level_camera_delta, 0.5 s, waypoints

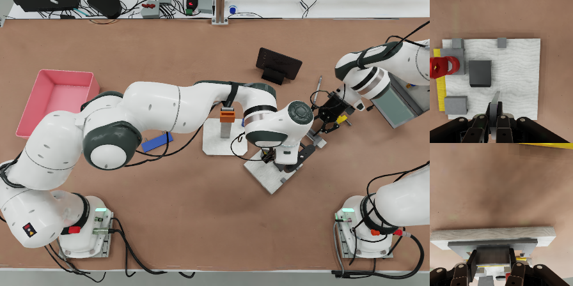R 407 999 437, -52 71 -46, 66 -1 -75, 45. L 217 933 300, 0 100 -1, -75 -1 -66, 8. Camera 1036, 0 93 36, 100 0 0

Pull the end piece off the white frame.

R501500502500500502460 L500500500500500500492
